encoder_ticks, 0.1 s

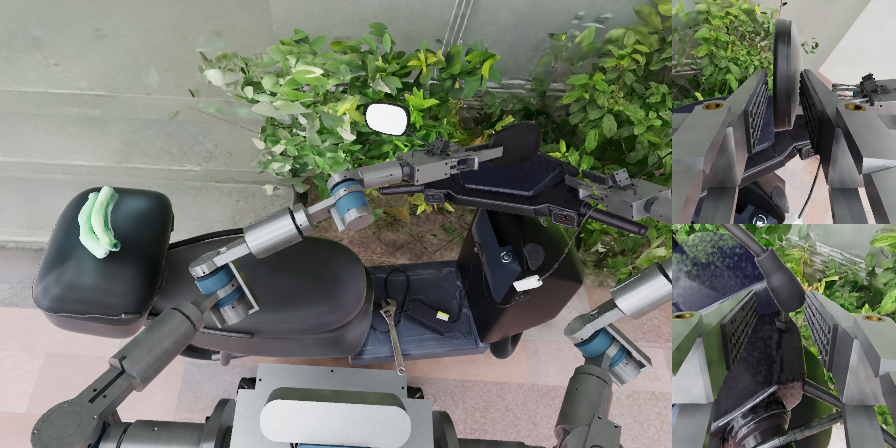R joints 157 -57 -63 -76 29 114 -49, 631 -565 1125, 73 18 -66, 37 -92 15, 35. L joints -153 -115 150 -54 -46 22 -31, 622 -321 1224, 39 -91 -13, -75 -40 52, 23. Camera 18 3 1984, 47 1 -89, 5 -100 2
3838,1394,1331,1182,2374,3343,1488,35,308,743,3760,1429,1527,2299,1698,23

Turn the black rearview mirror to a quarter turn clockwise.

3799,1389,1323,1117,2404,3315,1482,44,308,743,3760,1429,1527,2299,1698,55
